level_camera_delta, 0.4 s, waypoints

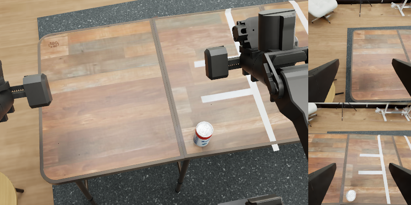R 188 575 428, -13 65 75, 98 -2 19, 86. L -305 584 339, -12 67 73, 98 -2 18, 86. Camera 989, 0 89 46, 100 0 0

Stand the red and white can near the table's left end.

L530516500495507502500
